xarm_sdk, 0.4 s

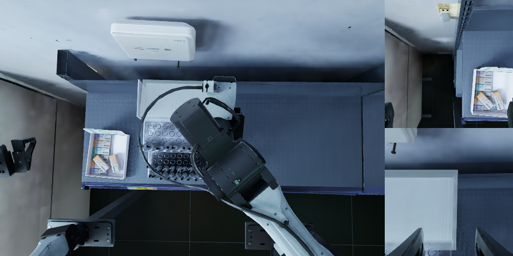R 354 -91 283, 56 -1 -83, -1 -100 1, 45. L 276 355 301, 46 1 -89, 1 -100 0, 98. Camera 266 -53 900, 8 2 -100, 1 -100 -2
right.set_servo_cartesian([353.9, -91.0, 282.9, 179.3, -33.7, -0.1])
right.set_gripper_position(392)
left.set_servo_cartesian([276.0, 355.1, 301.1, -179.7, -27.7, 0.4])
left.set_gripper_position(849)

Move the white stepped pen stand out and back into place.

right.set_servo_cartesian([370.4, -99.5, 242.4, 178.9, -29.0, -1.5])
right.set_gripper_position(400)
left.set_servo_cartesian([276.0, 355.0, 301.3, -179.7, -27.7, 0.4])
left.set_gripper_position(850)
